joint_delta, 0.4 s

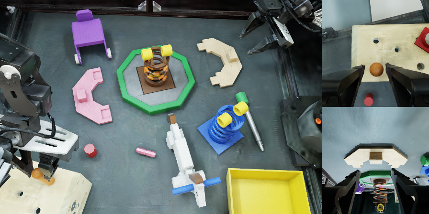R joints -82 5 40 -132 -60 54, 257 -290 72, -15 61 -77, -97 -25 -1, 54. L joints -11 -7 22 -30 79 100, -157 188 192, -48 12 -87, 25 97 -1, 29. Camera -261 -11 699, 44 -4 -90, 1 -100 5

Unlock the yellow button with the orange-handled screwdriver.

R500500500500500500499 L501496482502526493471
